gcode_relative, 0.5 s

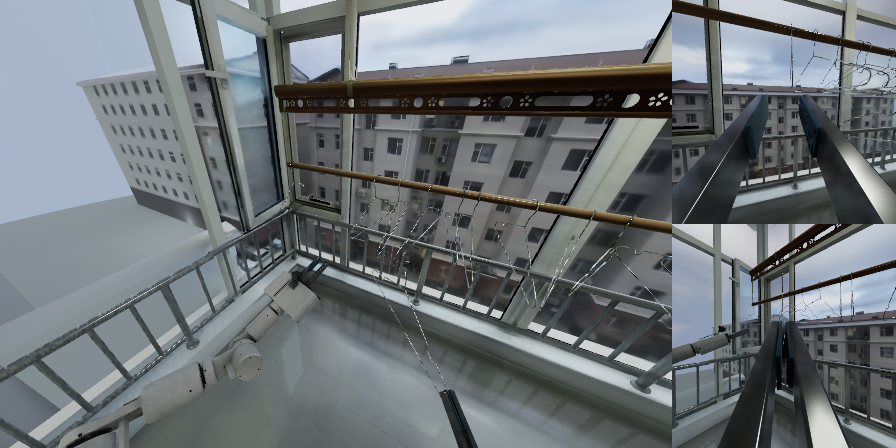R 243 -213 0, 90 18 41, 19 -98 0, 2. L 611 46 21, 68 -64 34, -69 -73 0, 28. Base. Camera 49 -1 470, 88 0 -47, 0 -100 0

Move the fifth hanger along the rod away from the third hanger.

T1 G91 G1 X0.0 Y0.0 Z0.0 A0.0 B0.0 C0.0 S0.0
T2 G91 G1 X39.9 Y-61.4 Z22.3 A0.2 B0.3 C-1.8 S27.6
M100 (base) 0.0 0.0 -0.1
